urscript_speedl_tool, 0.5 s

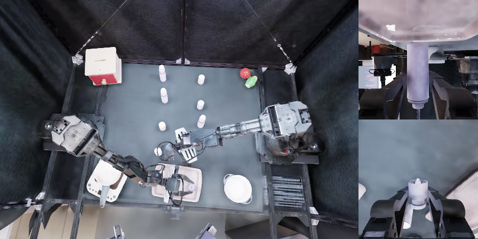R 10 966 178, -23 97 -1, 37 8 -93, 22. L 52 938 9, 91 38 -19, 21 -2 98, 31. Camera 1015, 0 95 32, 100 0 0

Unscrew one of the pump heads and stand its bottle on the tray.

speedl(in_tool([-0.003, -0.001, 0.031, -0.13, 0.30, -0.03]), a=5) # right
rq_move(255) # right
speedl(in_tool([0.015, -0.019, 0.011, -0.03, 0.00, -0.02]), a=5) # left
rq_move(255) # left
